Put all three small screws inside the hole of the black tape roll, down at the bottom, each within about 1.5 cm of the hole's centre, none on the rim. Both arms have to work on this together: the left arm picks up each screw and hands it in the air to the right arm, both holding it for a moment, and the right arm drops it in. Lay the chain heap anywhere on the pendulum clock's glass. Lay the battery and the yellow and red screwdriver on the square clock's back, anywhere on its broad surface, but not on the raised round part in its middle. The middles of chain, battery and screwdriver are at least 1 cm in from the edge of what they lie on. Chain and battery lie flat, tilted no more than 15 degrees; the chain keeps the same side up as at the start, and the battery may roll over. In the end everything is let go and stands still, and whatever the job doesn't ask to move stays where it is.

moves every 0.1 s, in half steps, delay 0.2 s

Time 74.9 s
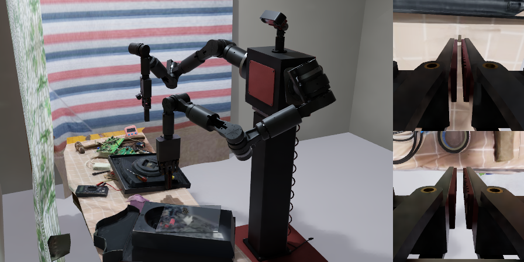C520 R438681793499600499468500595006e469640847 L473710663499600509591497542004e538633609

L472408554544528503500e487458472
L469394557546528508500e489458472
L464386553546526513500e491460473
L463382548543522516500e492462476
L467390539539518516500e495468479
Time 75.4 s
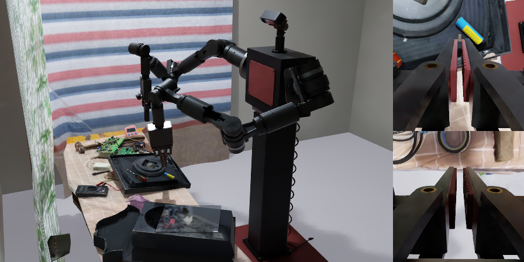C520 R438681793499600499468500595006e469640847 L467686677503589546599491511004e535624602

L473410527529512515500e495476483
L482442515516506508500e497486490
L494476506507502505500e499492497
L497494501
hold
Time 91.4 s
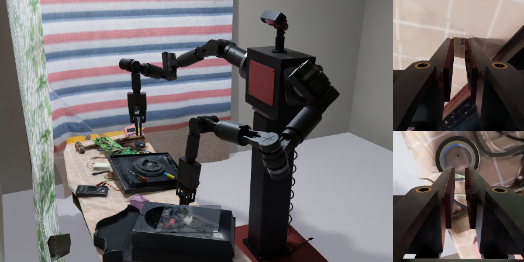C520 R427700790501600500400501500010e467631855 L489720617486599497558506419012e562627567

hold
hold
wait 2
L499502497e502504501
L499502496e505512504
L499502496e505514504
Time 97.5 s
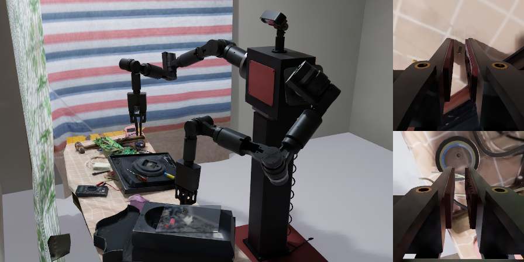C520 R427700790501600500400501500010e467631855 L491721618491600501575507434012e566642575

L500504500
L500504500
L501504498
L500504500
L500504500
L500504500
L500504500
L500504500
L500504500
L501504498500500500495
L500504500500500500495
L500504500500500500495
L507508498501500498495
L505502498
hold
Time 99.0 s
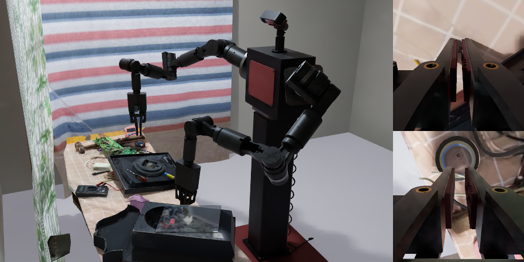C520 R427700790501600500400501500010e467631855 L491721618491600501575508434004e566642575

hold
L502502501500500500506
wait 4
L501492498
L503484499
L494486511500488500500
L486490521502478501500
L486494521503480499500
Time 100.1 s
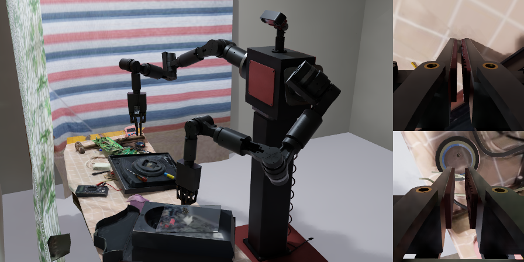C520 R427700790501600500400501500010e467631855 L492720618492600501578507437004e565642575

L486496521503480499500
L486498521502480501500
L487498519502482501500
L490500516502486501500
L491500514500486500500
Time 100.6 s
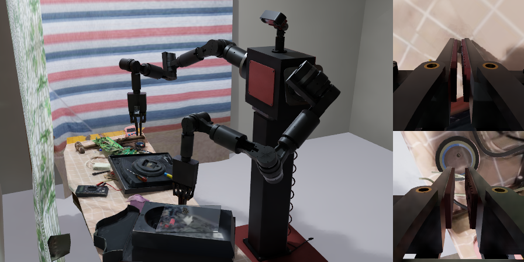C520 R427700790501600500400501500010e467631855 L488719623492600502588508454004e562643579

L491500514500486500500
L491498514502488501500
L492498510502490501500
L493498508500492500500
L495500509500492500500
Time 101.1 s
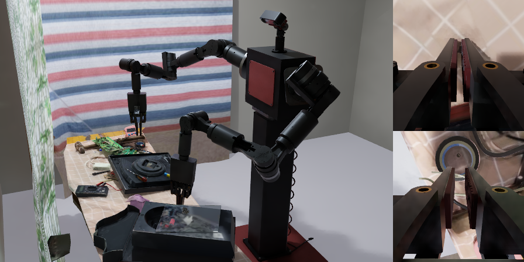C520 R427700790501600500400501500010e467631855 L486719626491600502593509465004e560644583

L495500509502492501500
L495500507503494499500
L496500505501494498500
L495498507500494500500
L495498507500494500500
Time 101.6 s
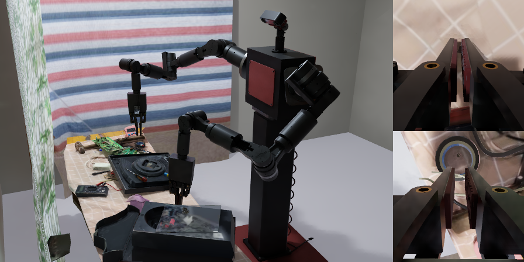C520 R427700790501600500400501500010e467631855 L485719628492600502595509471004e559645584

L496500505
L496500505500496500500
L497500503500494500500
L497500503
L497500503500496500500
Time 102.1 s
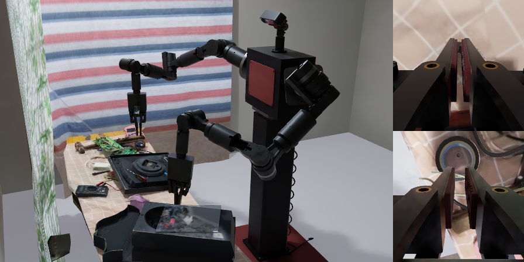C520 R427700790501600500400501500010e467631855 L484719630492600502597509476004e558645586

L496498505502496501500
L496498505502496501500
L499500504500494500500
L499500504
L497500503500496500500
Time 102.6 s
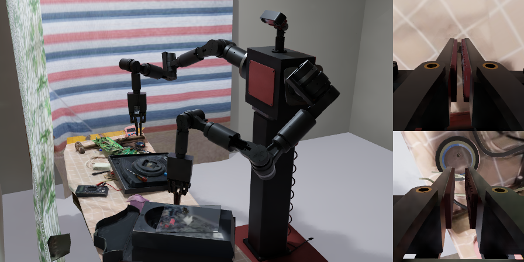C520 R427700790501600500400501500010e467631855 L483719631491600502598509480004e557645587

L497500503
hold
hold
hold
hold
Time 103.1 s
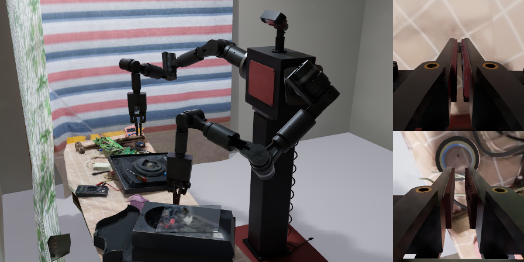C520 R427700790501600500400501500010e467631855 L483719631491600502598509482004e557645588

L500504500
L500510500
L500510500
L500504500500500500514
L500502500500500500509
L500500500500500500507
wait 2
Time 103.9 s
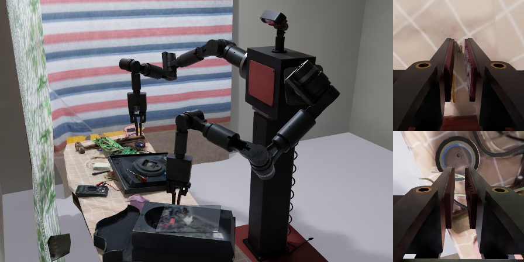C520 R427700790501600500400501500010e467631855 L482720631491600502598509482011e557645588

hold
L501490496496510501500
L499480496492520504500
L498486493493516502500
L498494495496510501500
L498498495497508501500
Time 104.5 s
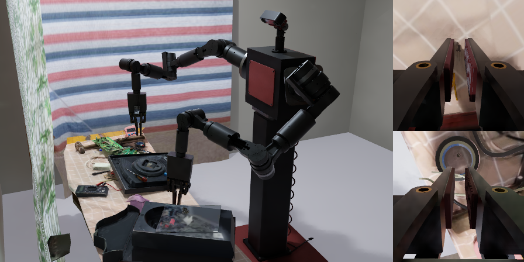C520 R427700790501600500400501500010e467631855 L483718631490600500596509472011e556645588

L498498495497508501500
L498498495497508501500
L499498496496508501500
L499498496496508501500
L499500496497508501500
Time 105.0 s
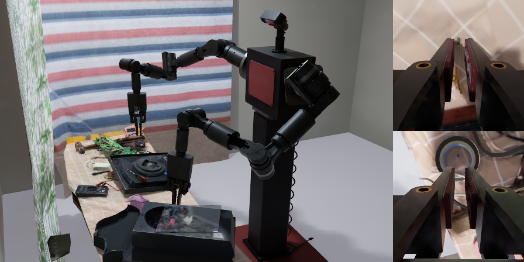C520 R427700790501600500400501500010e467631855 L482718629490599497593509465011e556644587

L498500495497506501500
hold
hold
hold
hold
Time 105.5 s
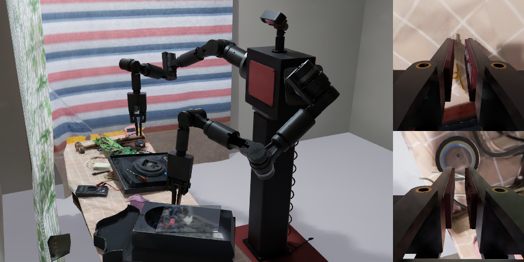C520 R427700790501600500400501500010e467631855 L482718629489599496592508461011e556644587

L497502501e503506503
L496510501e505518515
L493514502e508522518
L499510502e505512510
L501504503
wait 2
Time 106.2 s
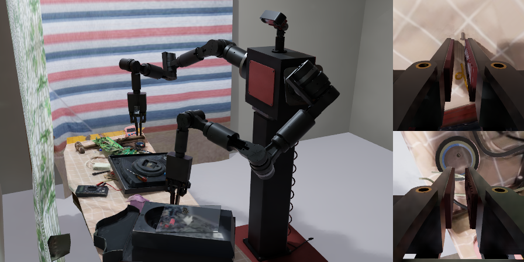C520 R427700790501600500400501500010e467631855 L481719628488599495592509461011e556646590

hold
L502504501e506506502
L504510501e510516508
L506512502e512518509
L506506502e508510503
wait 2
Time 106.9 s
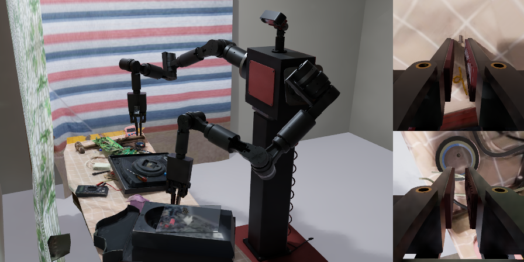C520 R427700790501600500400501500010e467631855 L481721629488599495592509461011e557648591

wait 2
L500502500e504504501
L503504499e507512509
Le509514510
Le504508506
hold
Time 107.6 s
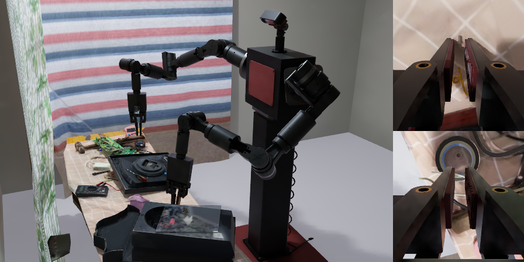C520 R427700790501600500400501500010e467631855 L481721629488599496592509461011e558649592

hold
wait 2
L500498500e502504505
L500492500e503512514
L499490502e505514517
L499494502e503508510
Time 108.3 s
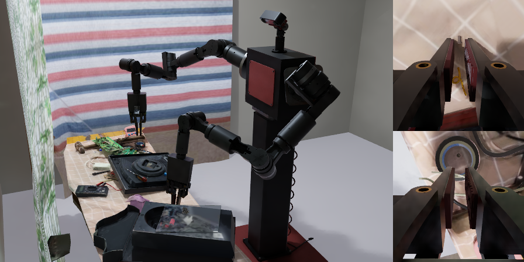C520 R427700790501600500400501500010e467631855 L482720628488599495591509461011e559651593

hold
hold
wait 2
L498502499e503504503
L496508499e507510511
L498510499e507512511
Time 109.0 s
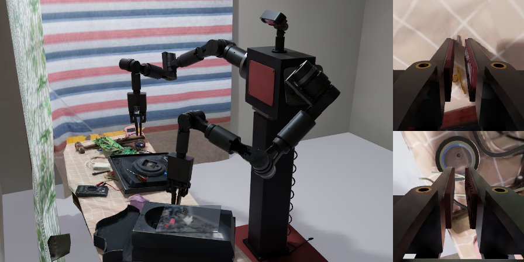C520 R427700790501600500400501500010e467631855 L482720629488599495592509461011e559652595

L500504500e504506506
hold
hold
hold
hold
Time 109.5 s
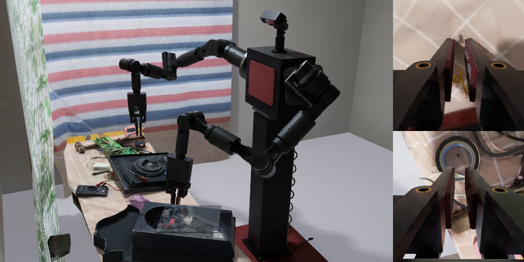C520 R427700790501600500400501500010e467631855 L481721628488599495592509461011e559653597

L500500500500500500495
L500500500500500500495
L500502500500500500495
L500500500500500500496
hold
hold
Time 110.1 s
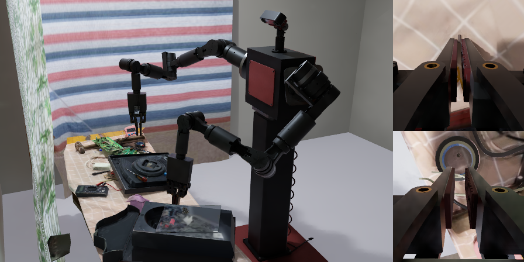C520 R427700790501600500400501500010e467631855 L482721628489599495592509461004e559653597

L500500500500500500506
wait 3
L500494500
L500486500
L499478504
L499472504
L498472506
L499484504
L499494502
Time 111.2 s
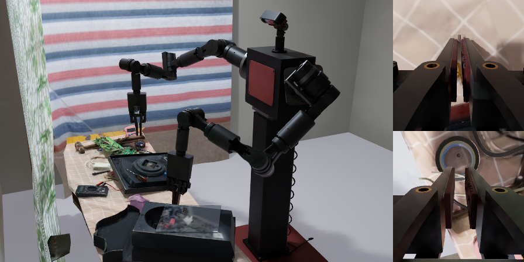C520 R427700790501600500400501500010e467631855 L482717629489599495592508461004e558653597

hold
hold
L500498506502500501500e499498497
L494496521507498498500e490490498
L487490542515496495500e475478499
L477480562522494493500e463466502
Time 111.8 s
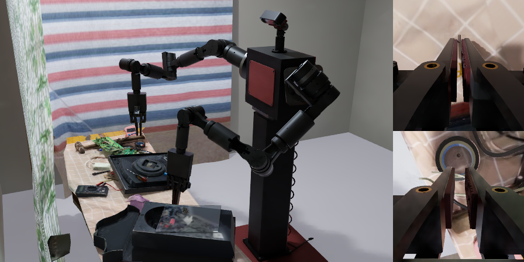C520 R427700790501600500400501500010e467631855 L482715631489599498592509461004e556650597

L472468577527492491500e455456501
L469452591532488488500e450446503
L465436598536484488500e448440502
L461418601538482488500e451436501
L459402600538480488500e454432503
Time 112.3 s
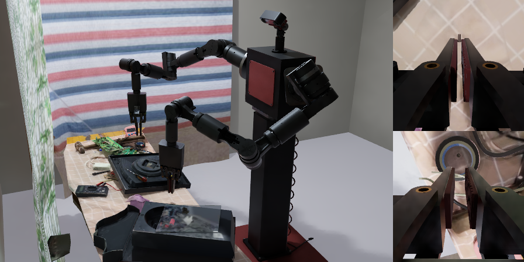C520 R427700790501600500400501500010e467631855 L476706653498597524596508473004e546640597

L456390597540480489500e456430503
L453384589538480488500e463432503
L456388574534482489500e468440505
L460394562531484492500e475448504
L469416544524486494500e485462501
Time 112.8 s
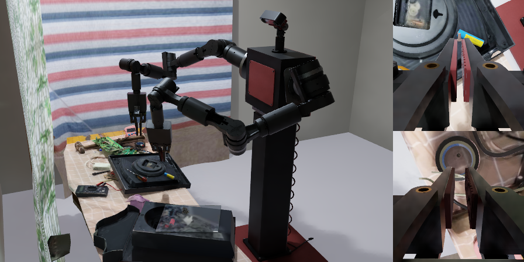C520 R427700790501600500400501500010e467631855 L466679677502583555600503493004e536625598

L482448525514492497500e491478501
L493480508e496490501
L497496501
hold
hold
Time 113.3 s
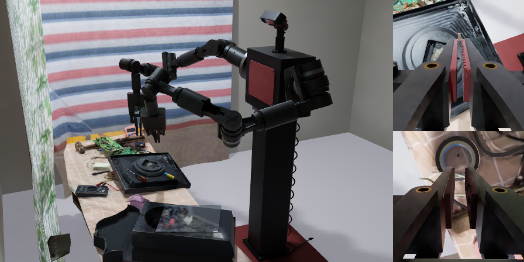C520 R427700790501600500400501500010e467631855 L462667684500576565600500499004e534618598

hold
R505502470493500502500e503510492
R518504392477498504500e507534469
R540494291456496505500e516562438
R567464209436496507500e525582407
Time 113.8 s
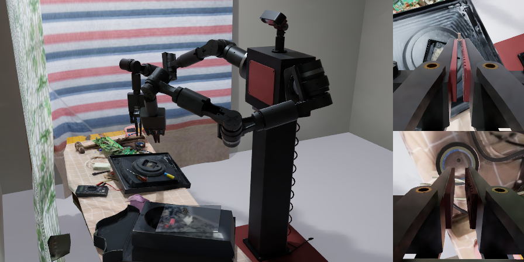C520 R428700781499600494400500501010e468635850 L461667684500576565600500499004e534618598

R597416169425496502500e537586386
R569436299453496500500e525550426
R574410318454498498500e527542427
R600362277440500495500e539548404
R614340286438496495500e541542398
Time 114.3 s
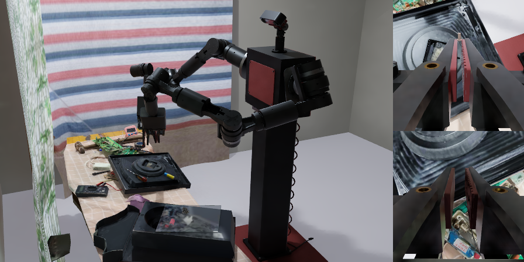C520 R444685719497584446400498502010e474649831 L461667684500576565600500499004e534618598

R575388374462496495500e530524436
R534452453484498496500e512510472
R509488488
hold
hold
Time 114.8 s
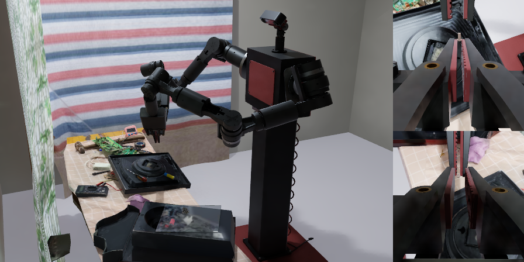C520 R461662689501564424400501499010e480655816 L461667684500576565600500499004e534618598

hold
R502504494e503502499
R504512482e506504489
R506512479e507504488
R504506489e503502492
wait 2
